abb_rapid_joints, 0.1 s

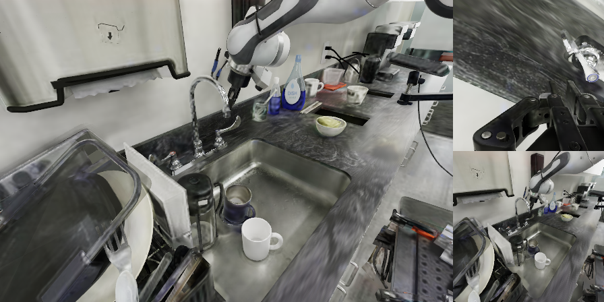R joints -1 41 -11 -81 23 139 -48, 797 -117 127, 33 9 -94, -38 92 -5, 15. Camera 324 509 446, 52 -67 -54, -80 -59 -4
MoveAbsJ [-1.1,41.4,-11.4,-81.3,23.3,139.3,-47.9], vmax, fine, tool0;
g_MoveTo 15.2;

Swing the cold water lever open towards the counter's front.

MoveAbsJ [-2.8,43.9,-10.2,-80.5,23.6,140.7,-52.0], vmax, fine, tool0;
g_MoveTo 0.0;
